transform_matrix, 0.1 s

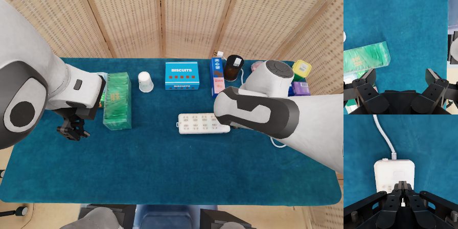R 447 -204 91, -6 9 -99, -99 -12 5, 1. L 327 243 304, -1 0 -100, -100 3 1, 85. Camera 181 4 754, 38 3 -93, 10 -99 1
right matrix: 0.115 -0.992 -0.056 0.447 -0.989 -0.120 0.091 -0.204 -0.097 0.045 -0.994 0.091; gripper: 0.001
left matrix: -0.026 -1.000 -0.012 0.327 -1.000 0.026 -0.001 0.243 0.001 0.012 -1.000 0.304; gripper: 0.085

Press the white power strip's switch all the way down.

right matrix: 0.117 -0.991 -0.059 0.449 -0.988 -0.122 0.098 -0.202 -0.105 0.046 -0.993 0.087; gripper: 0.000
